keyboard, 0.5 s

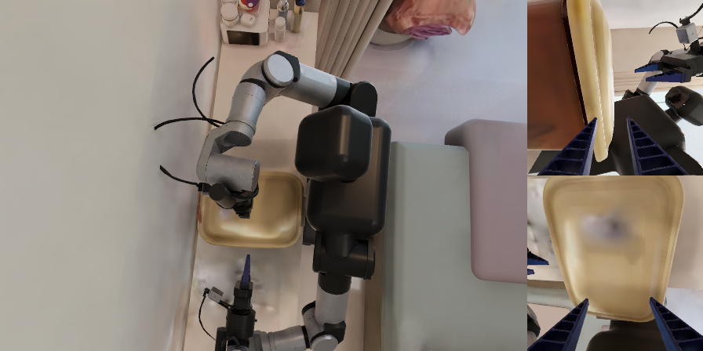R -41 923 100, 5 99 -9, 6 9 99, 80. L -51 1020 -84, 5 -7 100, 1 -100 -7, 39. Camera 1227, 0 98 17, 100 0 0

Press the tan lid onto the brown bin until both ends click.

R> f2 L> a1 s6
